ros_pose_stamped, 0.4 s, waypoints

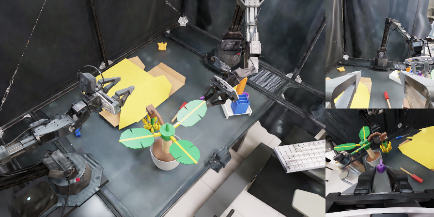R -178 -30 187, 28 90 -33, 85 -39 -35, 26. L 12 176 305, 4 -100 1, -99 -3 10, 63. Camera -510 512 918, 45 -44 -78, -71 -71 0
right_pose: {position: {x: -0.1785, y: -0.0301, z: 0.1875}, orientation: {x: -0.736, y: -0.351, z: -0.392, w: 0.426}}
right_gripper: {position: 0.0256}
left_pose: {position: {x: 0.0123, y: 0.1763, z: 0.3046}, orientation: {x: 0.528, y: -0.463, z: 0.488, w: 0.518}}
left_gripper: {position: 0.0626}

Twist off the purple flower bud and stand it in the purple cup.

right_pose: {position: {x: -0.2637, y: -0.1402, z: 0.2319}, orientation: {x: -0.678, y: -0.433, z: -0.353, w: 0.478}}
right_gripper: {position: 0.0181}
left_pose: {position: {x: 0.0123, y: 0.1763, z: 0.3047}, orientation: {x: 0.528, y: -0.463, z: 0.488, w: 0.519}}
